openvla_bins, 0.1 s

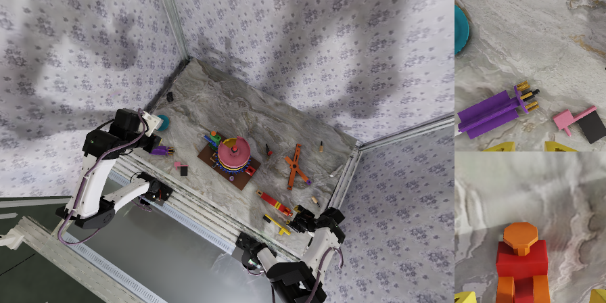R 316 311 837, -23 9 97, -58 79 -21, 55. L -298 -54 719, 19 -12 97, 88 46 -11, 13. Camera 942, 0 -23 -97

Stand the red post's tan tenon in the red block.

128 128 132 128 128 128 154 128 128 128 128 128 128 33
